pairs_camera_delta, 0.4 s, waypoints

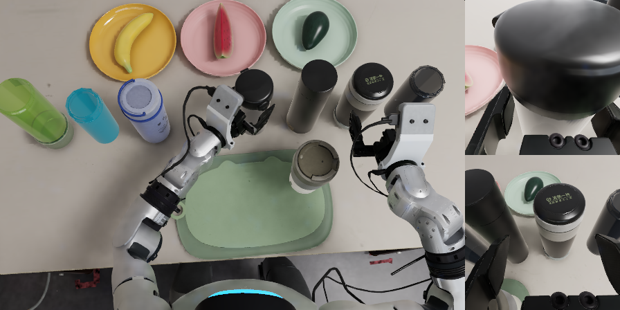R 249 -68 768, -7 -76 65, 100 -2 8, 82. L 49 -114 882, 65 -64 40, 75 63 -20, 65. Camera 939, 0 -27 -96

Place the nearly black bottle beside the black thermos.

R: position x=+0 y=+0 z=+0 grip=+1 | L: position x=+5 y=+2 z=+0 rotation rx=+0.4 ry=-0.6 rz=+1.3 grip=-41
